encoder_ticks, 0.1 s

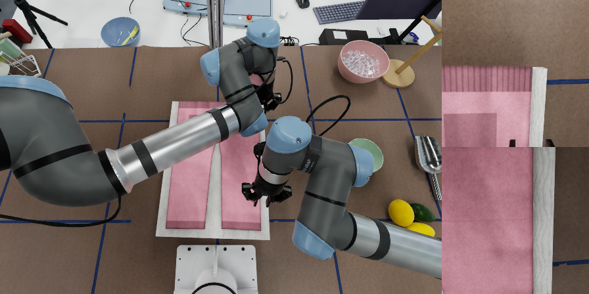R joints 26 -62 113 -106 125 74, 252 -138 136, -33 3 -94, -9 -100 0, 34. L joints -36 -173 -35 -106 -125 -64, 557 -153 132, -14 -12 -98, -1 -99 12, 35. Camera 193 -18 797, 34 0 -94, -1 -100 0
2339,1347,3337,846,3476,2885,34,1634,78,1654,847,629,1325,35

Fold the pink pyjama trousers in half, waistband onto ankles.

2336,1345,3302,879,3481,2869,34,1638,53,1728,794,632,1336,34
